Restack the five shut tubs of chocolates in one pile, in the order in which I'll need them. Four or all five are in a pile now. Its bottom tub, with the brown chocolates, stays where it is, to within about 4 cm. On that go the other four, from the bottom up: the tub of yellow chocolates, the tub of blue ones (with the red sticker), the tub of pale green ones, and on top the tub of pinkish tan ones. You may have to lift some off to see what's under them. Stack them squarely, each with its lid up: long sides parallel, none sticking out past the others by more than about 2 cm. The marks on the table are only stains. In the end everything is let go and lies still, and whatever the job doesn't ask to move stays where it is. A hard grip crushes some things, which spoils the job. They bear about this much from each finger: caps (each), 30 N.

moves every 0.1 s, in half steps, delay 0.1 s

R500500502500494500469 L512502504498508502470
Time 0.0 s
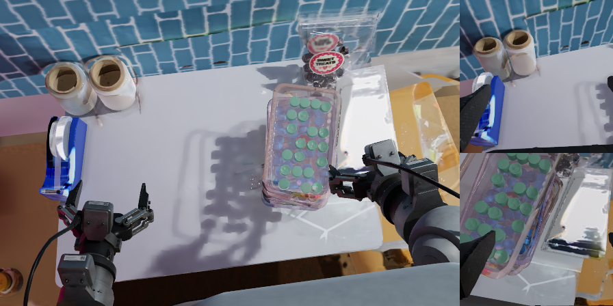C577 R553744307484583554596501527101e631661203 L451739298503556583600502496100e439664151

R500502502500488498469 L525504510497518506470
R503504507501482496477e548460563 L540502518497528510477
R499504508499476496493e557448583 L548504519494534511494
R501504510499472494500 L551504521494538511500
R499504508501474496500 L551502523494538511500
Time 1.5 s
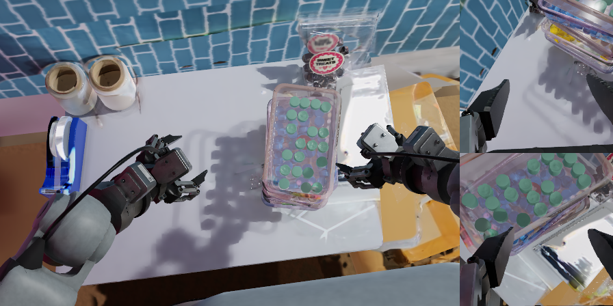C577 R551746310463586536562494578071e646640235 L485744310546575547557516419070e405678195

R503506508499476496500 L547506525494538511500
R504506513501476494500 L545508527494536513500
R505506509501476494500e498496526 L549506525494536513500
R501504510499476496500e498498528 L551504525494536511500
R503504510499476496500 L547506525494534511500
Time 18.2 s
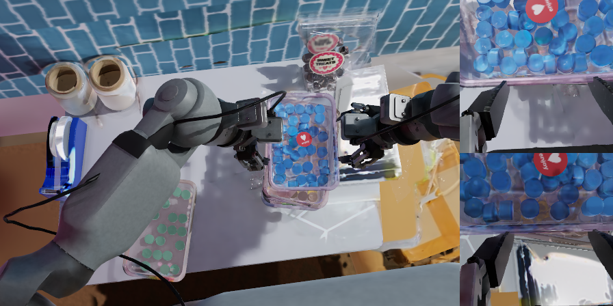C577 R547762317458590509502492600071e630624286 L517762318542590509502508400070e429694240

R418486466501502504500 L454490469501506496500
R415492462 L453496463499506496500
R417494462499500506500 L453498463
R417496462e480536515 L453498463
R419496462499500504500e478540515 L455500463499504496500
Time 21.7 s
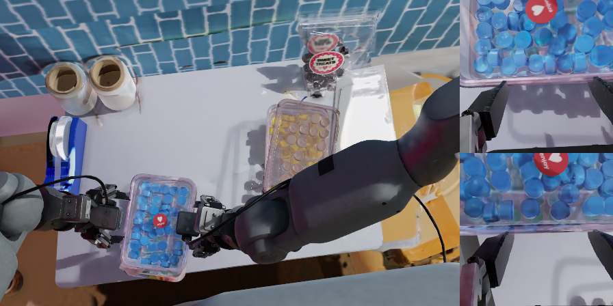C577 R479790282459590514513491599071e580667300 L449789286543590503491508401070e397675208

R484494502 L518500499
R484490502 L518498499
R484490502 L518498499
R484490502 L519498497
R484490502 L519496497
R484490502 L518496499
R484490502 L518496499
R496488499 L506494499
R506488499 L496494501501504496500
R514486498 L486492502
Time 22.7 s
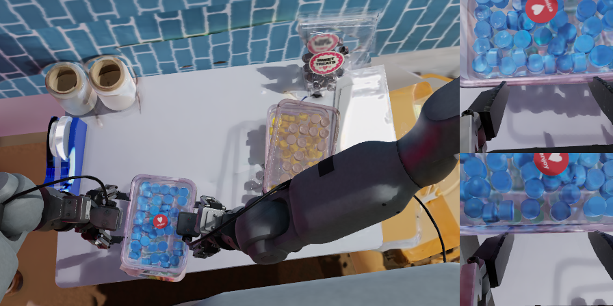C577 R479790282458590513513491599071e580667300 L449790286544590503490508401070e397675209

R520488499 L475492505
R518472501 L483472504
R512452502 L497452506
R521432509 L520434513
R534424515 L538426518
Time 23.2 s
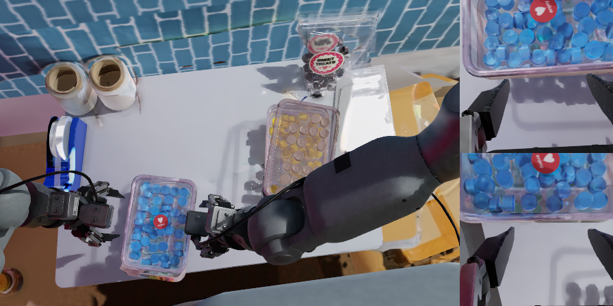C577 R483783282457589514513491599071e586663301 L446783287544590502489508401070e394672209

R547438523 L551436525
R549452523500502502500 L555450528504502499500
R559468525 L562466531
R561476525 L565476527
R563484527 L568482530
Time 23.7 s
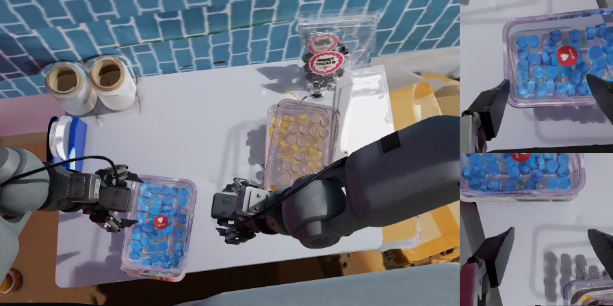C577 R496771287456589514515492599071e600651302 L459771292545589503489509401070e395673211

R565490527 L566486532502502500500
R566492530 L568490532504502499500
R566492530500502498500 L568492530
R566494532 L566492530
R564494529 L566492532502502500500
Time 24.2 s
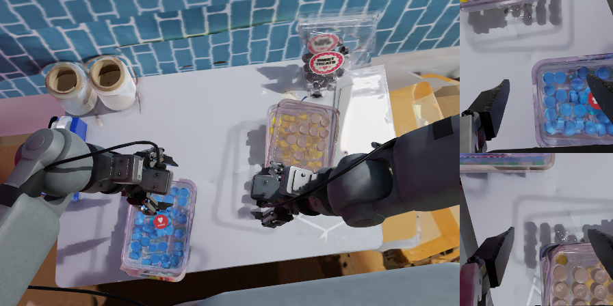C577 R512768294457589514515492599071e613640299 L475769300545589505489511401070e402681218

R566494530 L564494531
R568494532500504500500e549472467 L564494529
R568494532e548474462 L564494529502502498500
R566494534 L564494531
R564494535 L563496529
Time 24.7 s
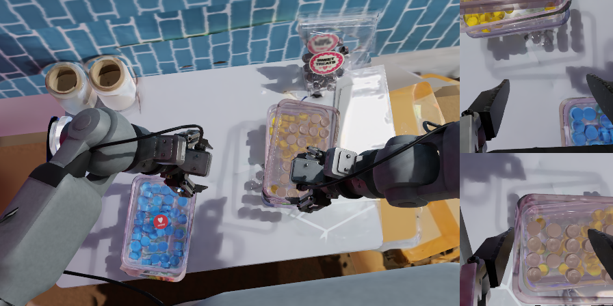C577 R528767301457589514516492598071e624632292 L491767308545589506487513402070e411687227

R568496534 L564494531
R570496534 L563496529502502500500
R564498531 L559496527
R541498522502502498500e522494475 L536498517
R534500517e518498476 L530500516e512500526
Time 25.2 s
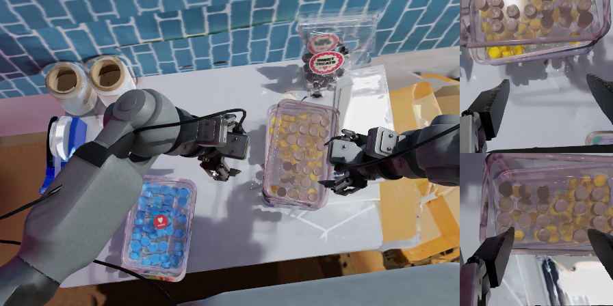C577 R543766308457589515516492598071e631626285 L506766315546589507487514402070e421692235

R530500514 L528502516e510500526
R532500517 L533500513
R526500516 L525502510
R523502511 L517504508
R519502509500502500500 L515502508502500500500
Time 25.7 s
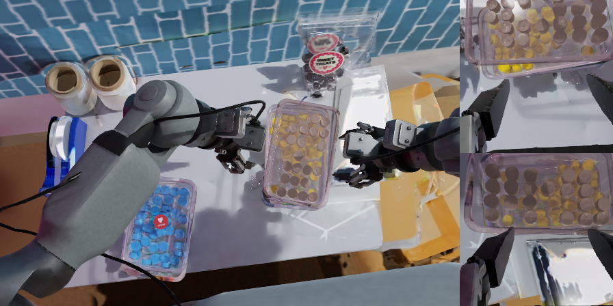C577 R550766311457589515517491598071e634625282 L513766318546589506486514402070e425692240

R515502508 L511502508
R512502504 L508502503
R510502503 L505504505
R510504503 L507506505
R511506506 L509506505
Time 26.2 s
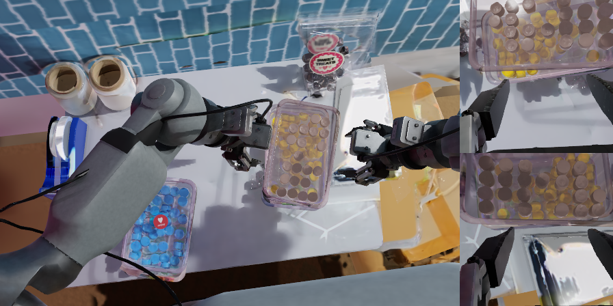C577 R553767313457589516517491598071e634625281 L515767319546589507487515402070e427693242

R512508504 L509506505
R506506499 L504504503e495496509
R502502498 L502500500e493494507
L498500500
hold
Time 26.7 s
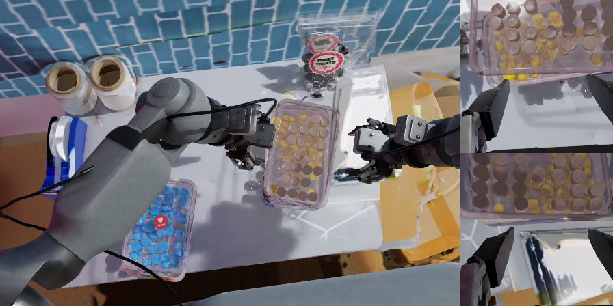C577 R554768313457589516518491598071e634626281 L517768320545589507486515402070e427693243

hold
R498520498500502500500 L499518504500502500490
R496538497500506500500 L499538506500506500490
R494550497 L504552501500504500493
R492552501 L508554497
R485536506 L515538492
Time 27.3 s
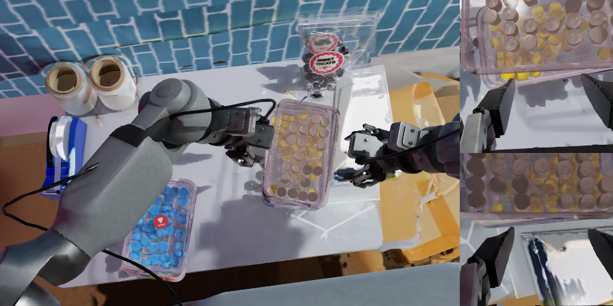C577 R553775313457589517520491598071e631630284 L517775321546589507484516403061e429693244

R483520506 L518522490
R479506507 L521508493
R481502505 L521504493e502496512
R487498504 L517500494e496494514
R483492506 L515494494
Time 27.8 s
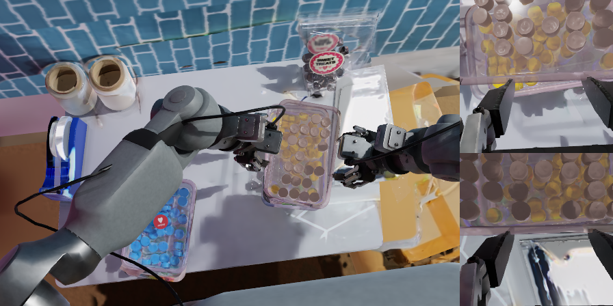C577 R550779313458589516520491598071e627634287 L520779320545589507485515402061e431694245

R483480506 L513484496
R483472506 L513474496
R485460506 L515462496
R485454506e521482479 L515454494
R485466506e516490484 L515468496
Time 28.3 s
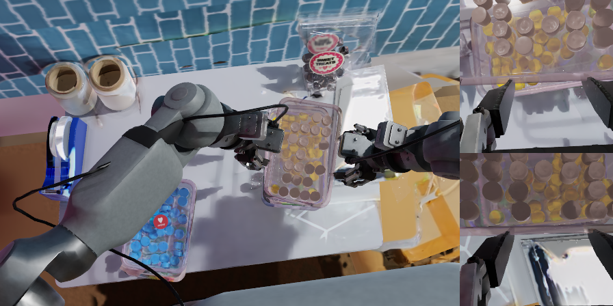C577 R550775313459590516520492598071e629632286 L520775320544589507485515402061e430693246

R483482508 L512484498e495496507
R483490504 L513492494e497496508
R485490506 L513494494
R485490506 L515494496
R485490506 L515494494
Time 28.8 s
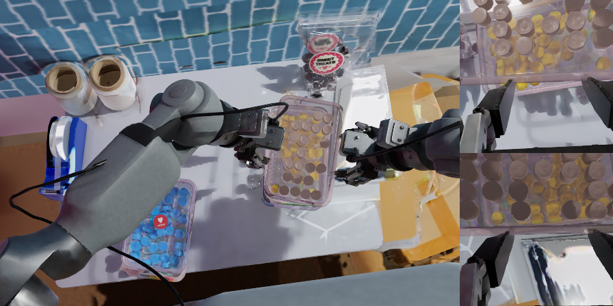C577 R550773313459590516520492598071e630631285 L520773320544589507485515402061e428692247

R485490506 L515494494
R485492504 L515494494
R465492515502494502500 L492494501498498498500
R444494526500492502500 L471496508498494498500
R426492536501488504500 L453498518500490498500
R424494538502488502500 L451496517501490496500
R424496538502488502500 L451496515501490496500
R422494539501488504500 L451496517501490496500
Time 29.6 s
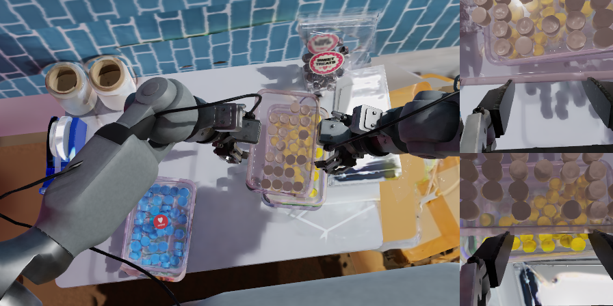C577 R539774319458590513513492599071e623633292 L508774324543590510492515401061e423690244

R426494538502488502500 L453496518501490496500
R424494538502488502500e455522530 L451498519501490496500
R422494537502488502500e456524528 L451498517500490498500
R422496535501488504500 L451500517498490498500
R422496535499488504500 L451500517499490496500
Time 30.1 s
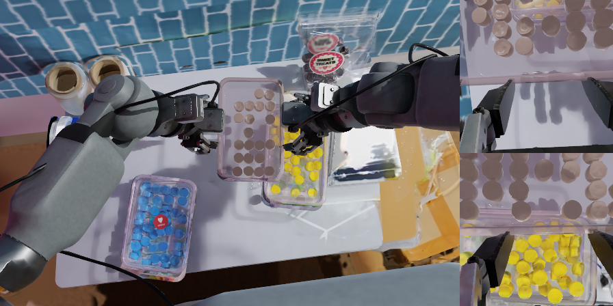C577 R523775328457590509503492600071e611638300 L493774329542589515502515401061e417688241

R420496535499488504500 L449500517501490496500
R420498535501488504500 L449502519500490498500
R423500533501488504500 L451506517500490498500
R424508534502490502500 L453514518500490498500
R425514532502490502500 L455520518500490498500
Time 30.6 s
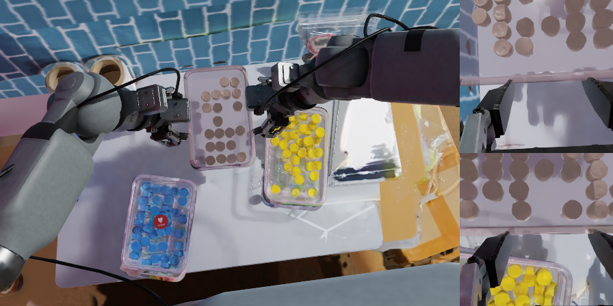C577 R508776336456590504492492599071e597642307 L477776334541589519512515402061e413686239

R432528527499490504500 L460532514499490496500
R436536525499490504500e435548501 L466540513501492496500
R447548519499494504500e438556493 L477550509500494498500
R458550514499496504500 L487552506
R473532508 L501534504499498496500
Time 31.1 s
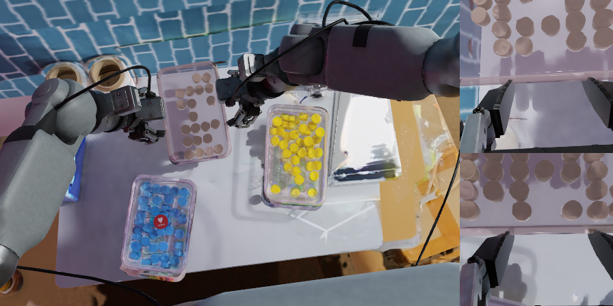C577 R495786342456590500485492599071e581651309 L465786338539589522519516403061e413686239

R479524507 L506528503
R481526503 L510530503
R480526501 L510530499
R482522499 L512524500
R486516500e488526486 L514518500
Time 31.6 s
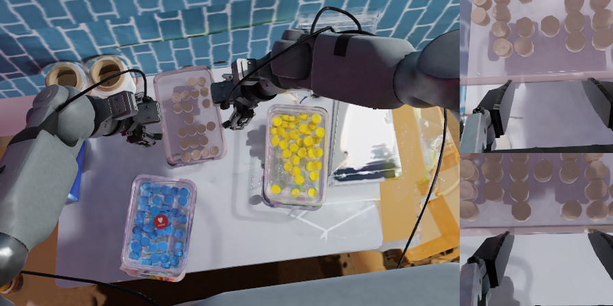C577 R493795343456590500484492598071e574658307 L463795339539589522521515403061e416688242

R486512498e494524487 L514514500
R484508498 L512512500
R484502500 L512506502
R484502500 L514506500
R484504500 L514506502
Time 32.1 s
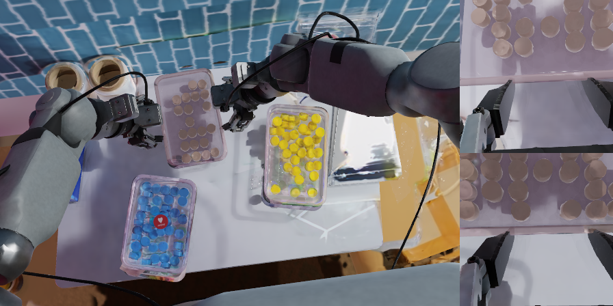C577 R493798343456590500484492598071e572663304 L463798339540589522521515403061e418688243

R484506498 L514510500
R484506498 L514510500
R484500498 L514504500
R484496498 L514500500
R484494498 L514496500
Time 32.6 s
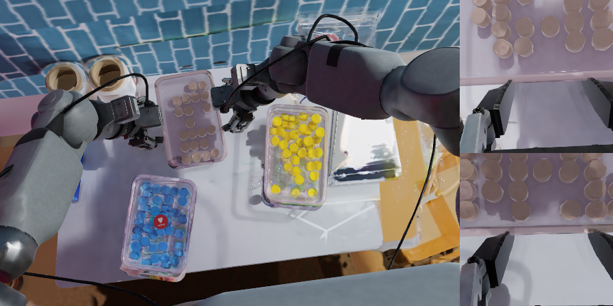C577 R493800343456590500484492598071e570664304 L463800338540589522521515403061e419689244

R484494498 L514496500
R484494498 L514496500
R484494498 L514496502
R486494498 L512498502
R484494498 L512498500
R496492499500498502500 L502496498
R508490503 L491494495
R516488504 L482490495
R523488505500498500500 L479488495
R518470503 L483470493
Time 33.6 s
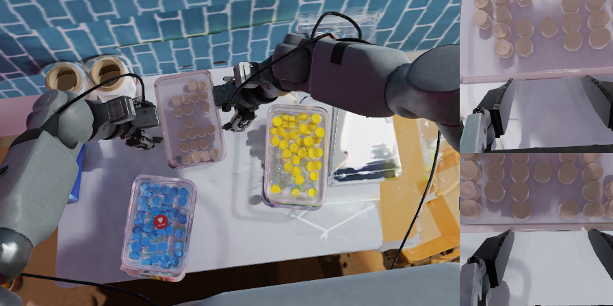C577 R494799343455589500483492598071e573663304 L462799338541589522520515403061e417688243

R510452499 L491452493
R501432482502502500500e567458510 L492432485500504500500
R495420465500504500500e578456505 L490418474500506500500
R486428445498506502500 L485432464500506502500
R478442442500506502500 L488448456500508500500
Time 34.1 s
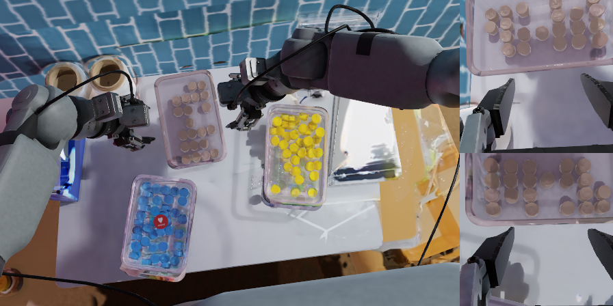C577 R496785340455589501485491599071e585655306 L459785334541589520517514403061e409684236

R484464431498508502500 L487466448498510500500
R488474428498508500500 L480476445498510500500
R488484426500508500500 L482486443498508500500
R487492421498508500500 L480494441498508502500
R489498420498508500500 L482496441498510500500
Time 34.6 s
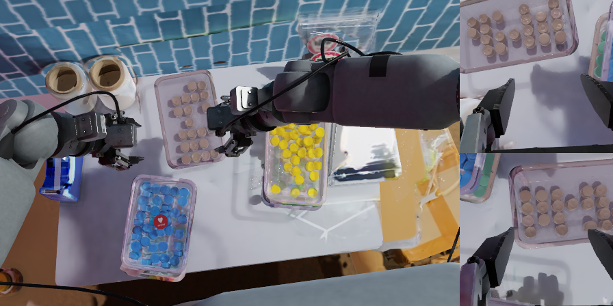C577 R491777324455589505493490599071e595652304 L455777321543589516510513401061e400679227

R489498424498508500500 L480496441496510499500
R489498422498510500500 L476498440496510501500
R489498424498510500500 L480496441498510502500
R489498422498508500500 L480496441498510500500
R491498424498508500500 L480498441498510500500
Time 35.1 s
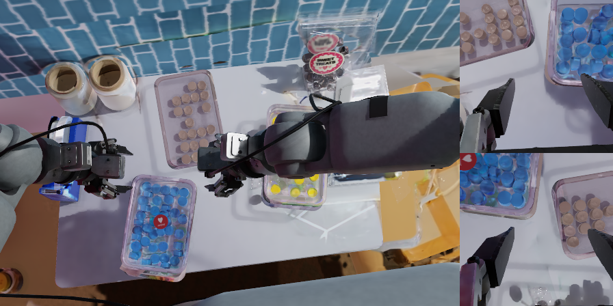C577 R487776306455589509501491600071e598658299 L451776306544589510500511401061e394673219

R493500424498510500500 L478500442498508502500
R494502428498508498500e493516491 L481500447498508502500
R497502451e487500506 L487500466
R495502463500502498500 L488500472498504500500
R498502471500506500500 L490500472
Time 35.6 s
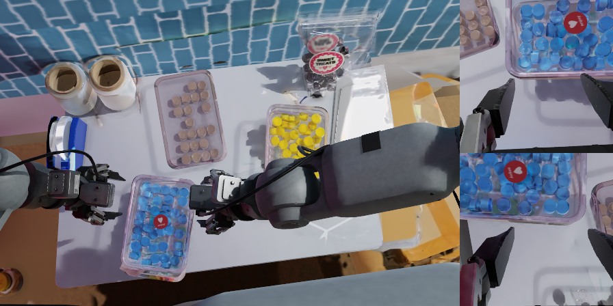C577 R484776291456589512508491599071e597663296 L448776294544589506493510401061e390668214

R498504459e487504504 L488502474498504500500
R500504470498502498500e482496512 L491502477
R499504480502502498500 L489504480500502502500
R501506482 L490504482500502502500
R501506478e484494512 L494504487
